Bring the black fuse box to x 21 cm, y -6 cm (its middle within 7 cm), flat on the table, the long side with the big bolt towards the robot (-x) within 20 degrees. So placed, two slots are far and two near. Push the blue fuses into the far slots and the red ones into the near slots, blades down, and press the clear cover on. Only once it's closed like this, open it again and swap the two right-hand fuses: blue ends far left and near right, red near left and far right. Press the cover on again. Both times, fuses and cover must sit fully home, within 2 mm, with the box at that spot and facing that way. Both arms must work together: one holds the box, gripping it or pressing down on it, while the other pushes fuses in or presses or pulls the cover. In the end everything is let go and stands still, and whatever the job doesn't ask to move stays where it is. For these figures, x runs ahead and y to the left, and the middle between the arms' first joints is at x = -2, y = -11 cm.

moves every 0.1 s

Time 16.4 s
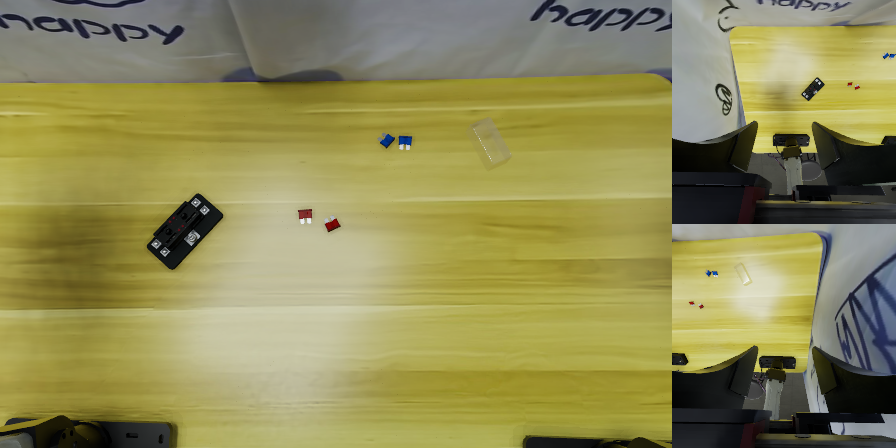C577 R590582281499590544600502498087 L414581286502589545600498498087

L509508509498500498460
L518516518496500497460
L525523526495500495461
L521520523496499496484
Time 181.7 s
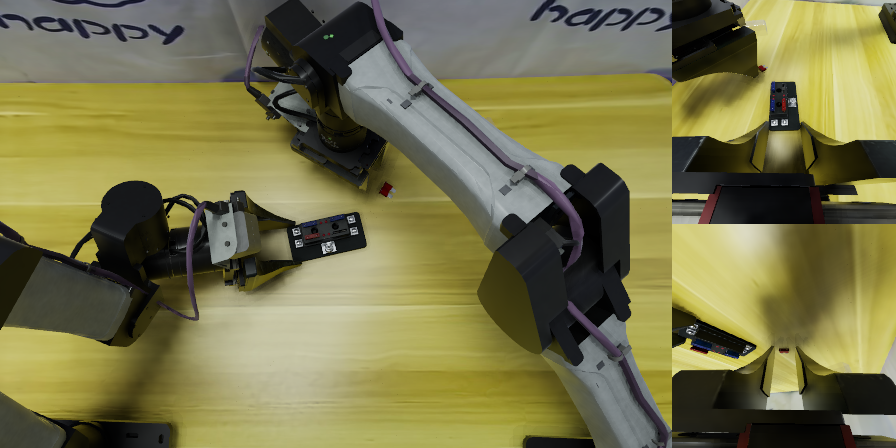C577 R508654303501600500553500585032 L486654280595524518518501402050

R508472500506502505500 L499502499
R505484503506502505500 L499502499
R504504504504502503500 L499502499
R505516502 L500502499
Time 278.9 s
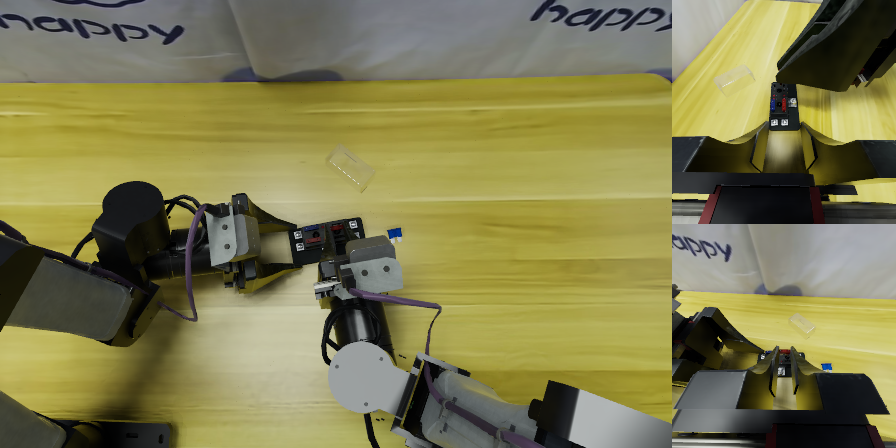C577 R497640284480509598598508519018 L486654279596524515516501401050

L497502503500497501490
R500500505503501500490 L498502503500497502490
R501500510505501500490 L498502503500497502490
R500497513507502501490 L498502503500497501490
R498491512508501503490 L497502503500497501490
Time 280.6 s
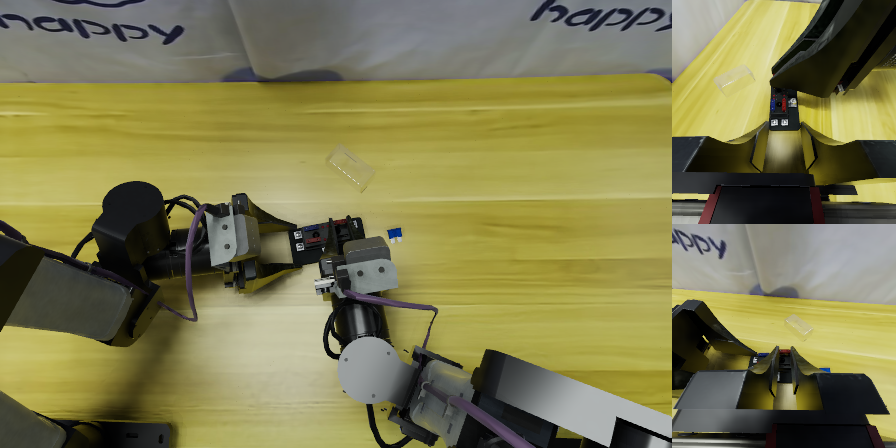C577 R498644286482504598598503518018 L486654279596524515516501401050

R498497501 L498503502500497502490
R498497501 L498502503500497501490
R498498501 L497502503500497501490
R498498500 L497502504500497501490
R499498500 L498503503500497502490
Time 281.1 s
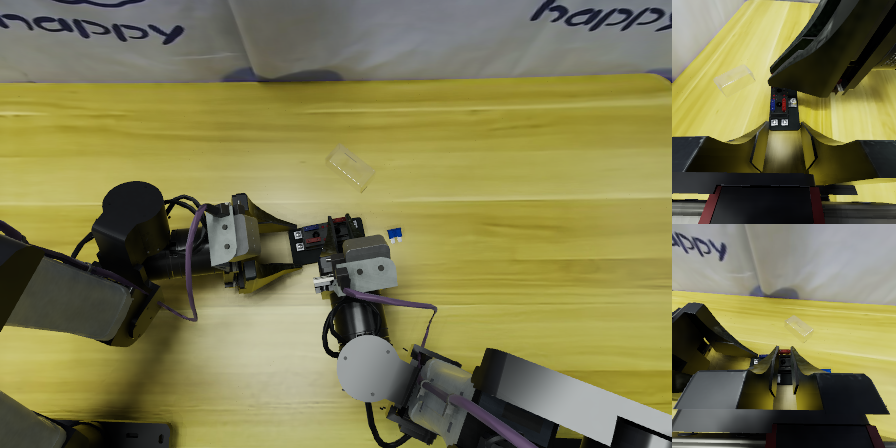C577 R498643287482503598598503518018 L486654279596524515516501401050

L498503502500497502490
L498502503500497501490
R498499499 L497502504500497501490
R496500497 L497502504500497501490
R497500497 L498502503500497502490
R497500498 L498502503500497502490
R499500498 L498502503500497501490
R499500498 L498502503500497501490
R498500498 L498502503500497501490
R499500498 L498502503500497502490
L498503503500497502490
L497502503500497501490
R501506499500500499490 L497502504500497501490
R501511498499499497490 L497502503500497501490
R502515498499499496490 L498502503500497502490
R503518498498500496490 L498502502500497502490
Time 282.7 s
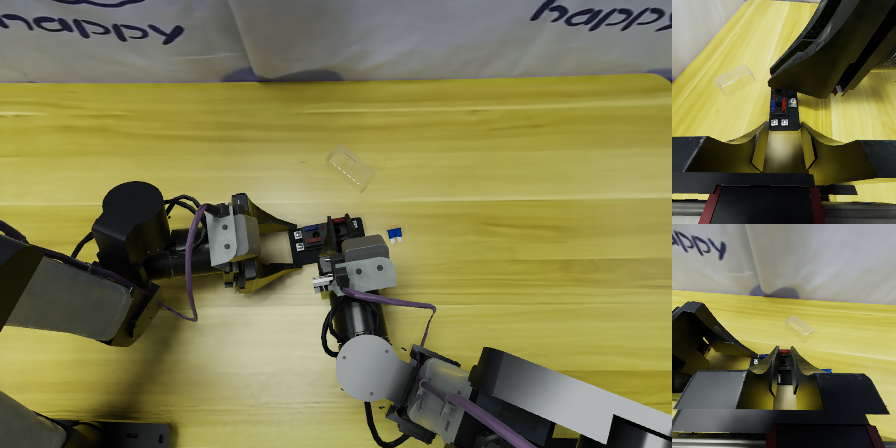C577 R498644287482504598598502518018 L486654279596524515516501401050

R504519497498500495490 L498502503500497501490
R504517497498500495490 L497502504500497501490
R504516497498499495490 L497502503500497501490
R504514497498499496490 L498502503500497502490
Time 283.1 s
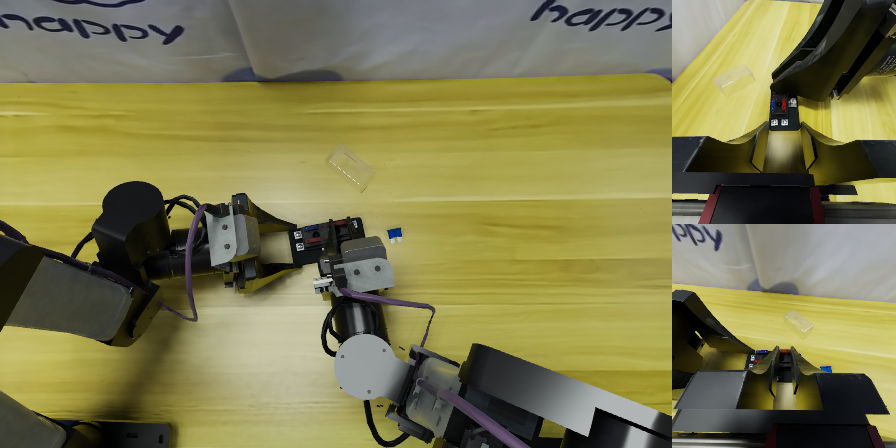C577 R498646287482505598598501518018 L486654279596524515516501401050

R505516497498500495490 L498502503500497502490
R506519496498500494490 L498502503500497501490
R507520496497500493490 L498502503500497501490
R507520496497499493490 L498502503500497501490
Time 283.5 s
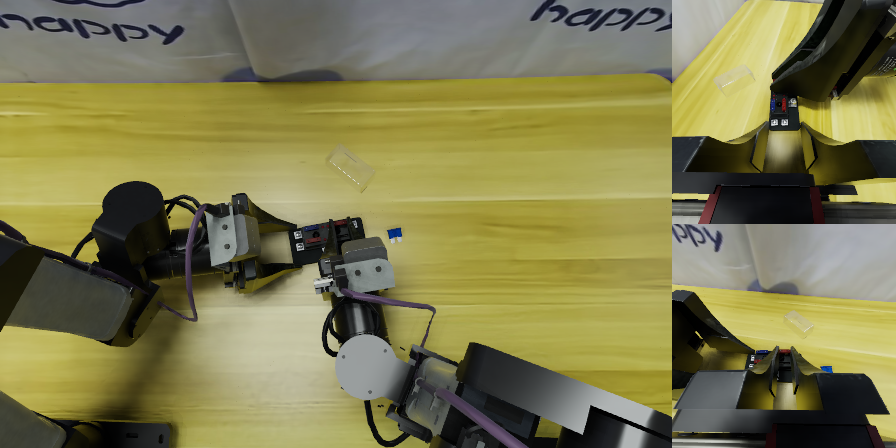C577 R498647287482505598598501518018 L486654279596524515516501401050

R507520496497499493490 L498502503500497502490
R507520496497499493490 L498503503500497502490
R507520496497500493490 L498502503500497501490
R507520496497500492490 L497502504500497501490
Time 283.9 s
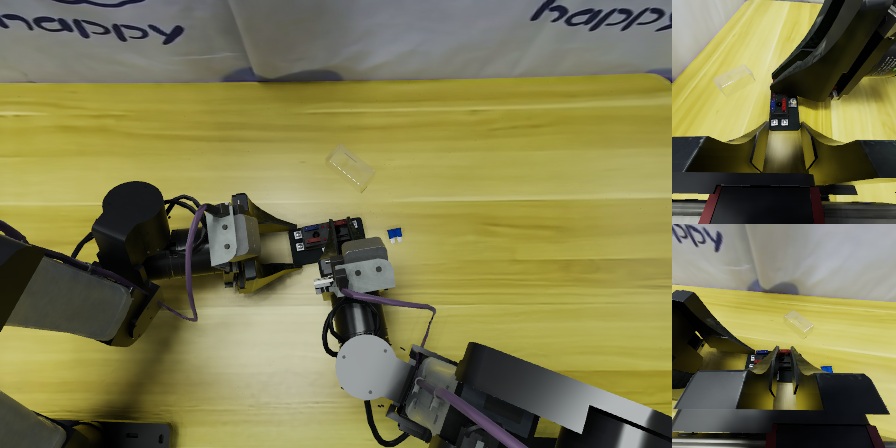C577 R498647287482504598598502518018 L486654279596524515516501401050

R507520496497500492490 L497502504500497501490
R507519496497499492490 L498502503500497502490
R507518496497499492490 L498502503500497502490
R506518496497499492490 L498502503500497501490
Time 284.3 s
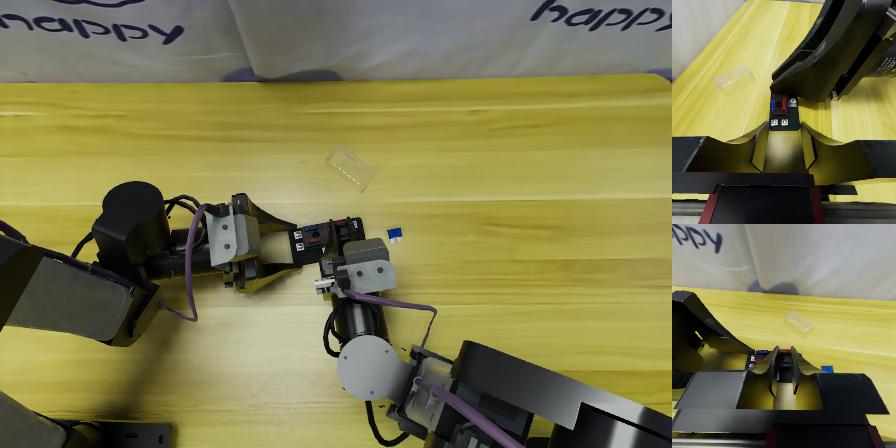C577 R499647287482504598598503518018 L486654279596524515516501401050

R507518496496499492490 L497502503500497501490
R507518496496499491490 L498502503500497501490
R507518496496499491490 L498502502500497502490
R506518497497499492490 L498503502500497502490
R507518498497499492490 L498502503500497502490
R506518499497500492490 L497502504500497501490
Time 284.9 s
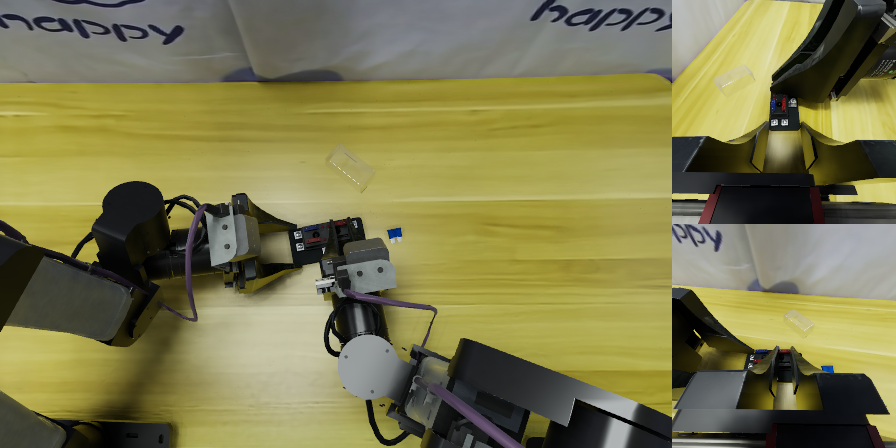C577 R499648287482504598598502518017 L486654279596524515516501401050

R506517499496500492490 L497502504500497501490
R507517500497500492490 L497502503500497501490
R507517500496500491490 L498502503500497501490
R507517500496500491490 L498502503500497501490
R506517499496500491490 L498503502500497502490
R506517498496500491490 L498503502500497502490
R506517498496500491490 L498503503500497502490
R506517499496500491490 L497502504500497501490
R507517499496500491490 L497502504500497501490
R507517499496500491490 L498502503500497501490
R507517499496500491490 L498502503500497501490
R507517499496500491490 L498502503500497501490
R507517499496500491490 L498503502500497502490
R503510498498499495490 L498503502500497502490
R500502497499499499490 L498503503500497502490
R500502498499499499514 L497502504500497501490
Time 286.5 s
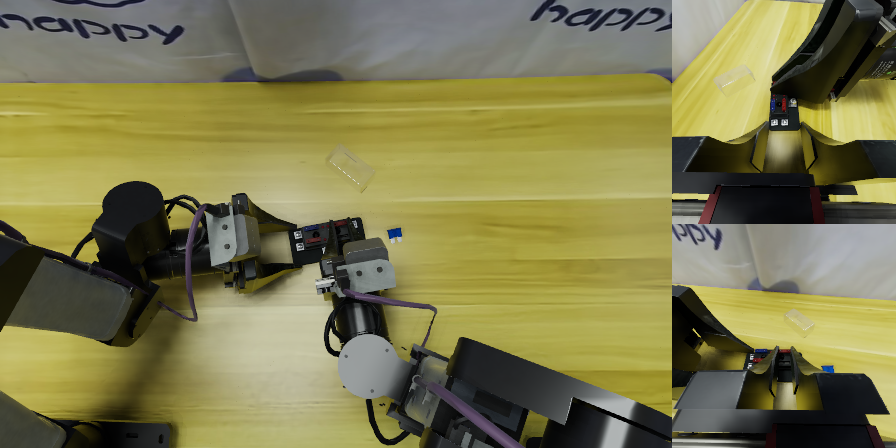C577 R499648287482504598598502518018 L486654279596524515516501401050

R501501499499500499507 L497502504500497501490
R501501499499500499505 L497502503500497501490
R502501500 L498502503500497501490
R499477501502501505500 L498502503500497501490
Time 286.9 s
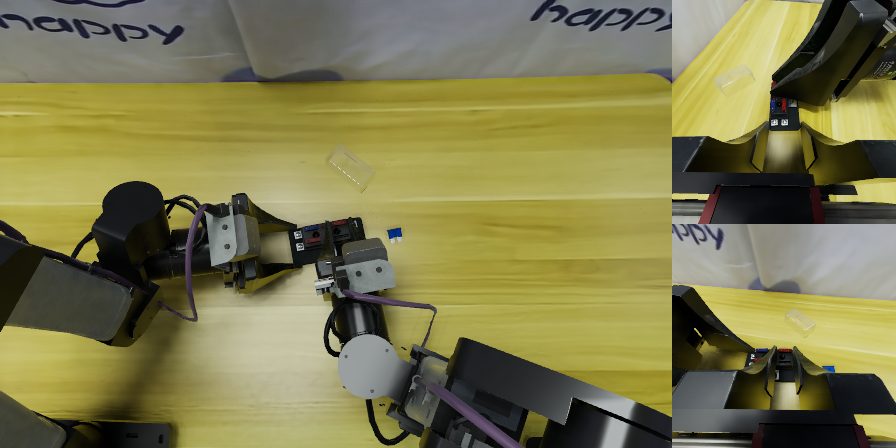C577 R498648287481504598598502519025 L486654279596524515516501401050

R495454503505501511500 L498503502500497502490
R490438511504499512500 L498503502500497502490
R485424519504497514500 L498503503500497502490
R482439527499494507508 L497502504500497501490
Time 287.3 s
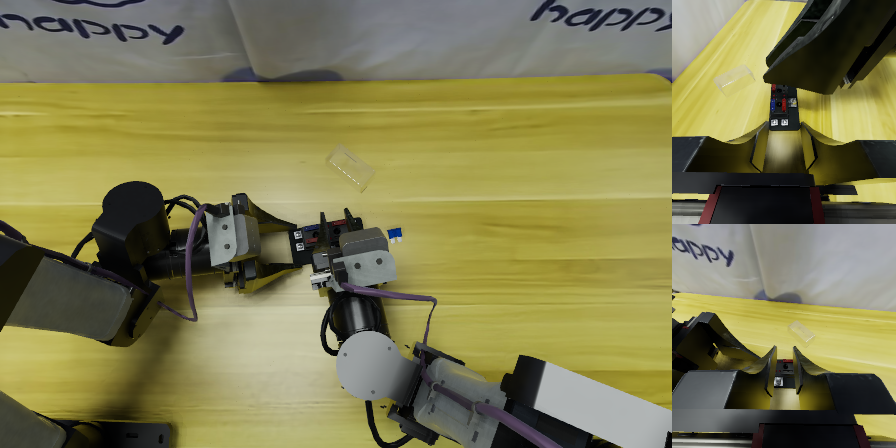C577 R496637289479503598598504521026 L486654279596524515516501401050

R481461532494492499508 L497502504500497501490
R485482530488490492506 L498502503500497501490
R489492524484488489500 L498502503500497501490
R493492519481489491500 L498502503500497501490
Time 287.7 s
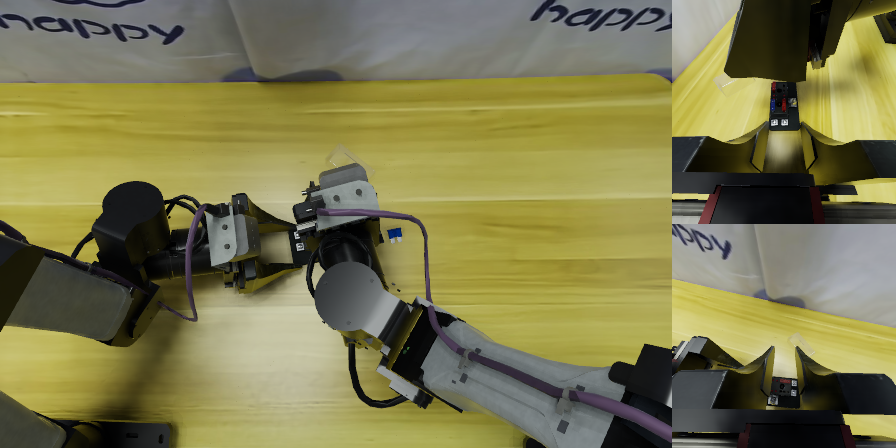C577 R495637298474520594596495528032 L486654279596524515516501401050

R494490516480490493500 L498503503500497502490
R497491512479492495500 L498503502500497502490
R500493509479493495500 L498503503500497502490
R504493506478495496500 L497502504500497501490
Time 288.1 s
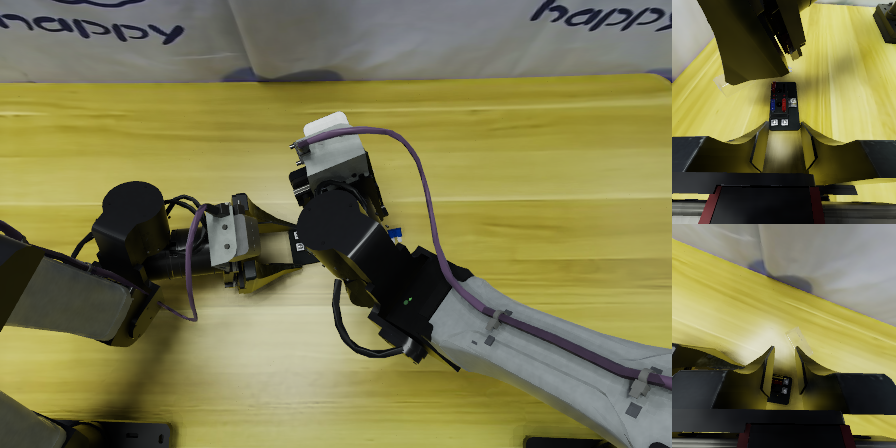C577 R496642301472547584592490537032 L486654279596524515516501401050

R505490505479496497500 L497502504500497501490
R507487503479498498500 L498502503500497501490
R508488501478499498500 L498502503500497501490
R510490499477500498500 L498502503500497502490
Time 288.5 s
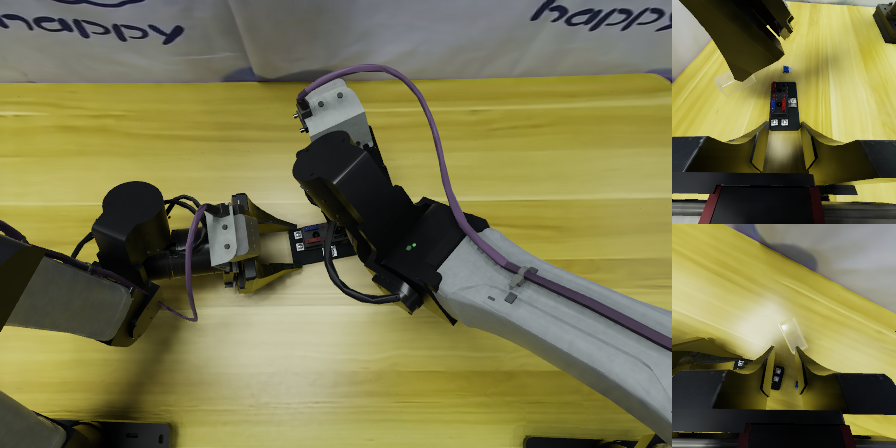C577 R500644301475568569591492541032 L486654279596524515516501401050

R511493497477501498500 L498503503500497502490
R514498493476502497500 L498502503500497501490
R516500489475503496500 L497502503500497501490
R516495487475504497500 L497502503500497501490
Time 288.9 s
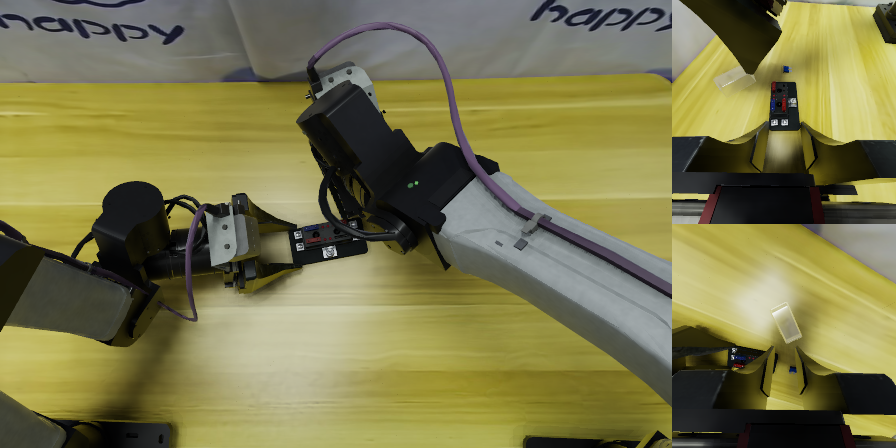C577 R505646299481585549591496541032 L486654279596524515516501401050

R517490487475505498500 L498503502500497502490
R518486484475506498500 L498503502500497502490
R519485482475507498500 L498502503500497502490
R518488480476507497500 L497502504500497501490
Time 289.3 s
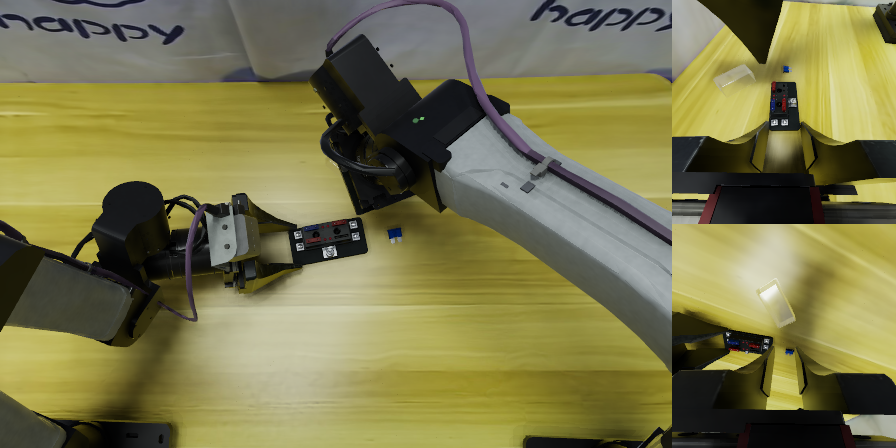C577 R510645295488596527593502537032 L486654279596524515516501401050

R516492480477507497500 L497502504500497501490
R512498484482506497500 L498502503500497501490
R508502488486505498500 L498502503500497501490
R505504493491504499500 L498502503500497502490
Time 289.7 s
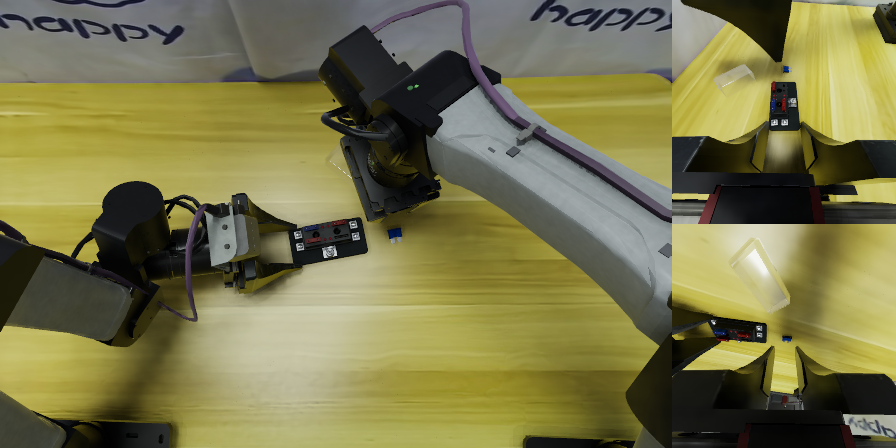C577 R515648289494600507595503532032 L486654279596524515516501401050

R501505499495503500500 L498503503500497502490
R500504503497503500500 L498502503500497501490
R499503505 L497502503500497501490
R499501506499503501500 L497502503500497501490
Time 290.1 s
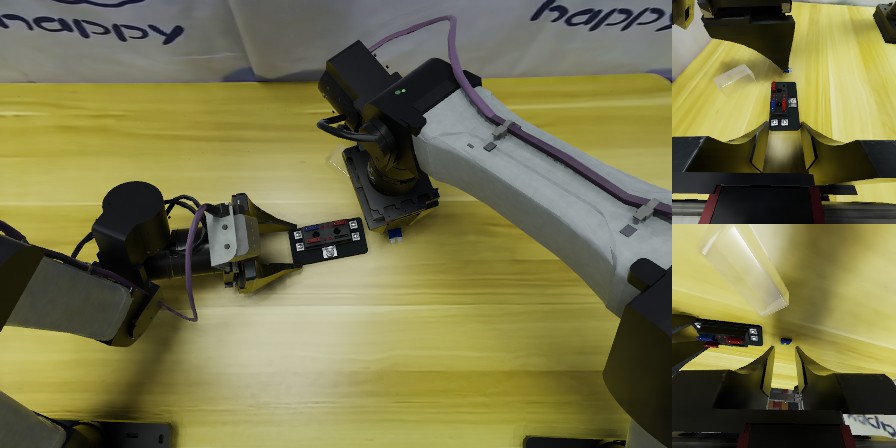C577 R516653287498600501595502532032 L486654279596524515516501401050

R498496507501503502500 L498503502500497502490
R498496507501503502500 L498503502500497502490
R498497507501502501500 L498503503500497502490
R498499506500502501500 L497502504500497501490
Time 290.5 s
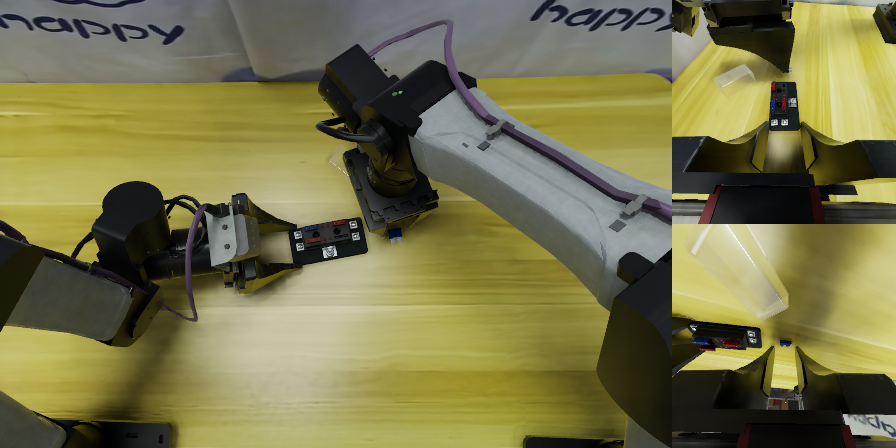C577 R516655286499600500595501532032 L486654279596524515516501401050

R499501506 L497502504500497501490
R498497507 L498502503500497501490
R497493508502502502500 L498502503500497501490
R497493508502502502500 L498502503500497502490
R497493508502502502500 L498503502500497502490
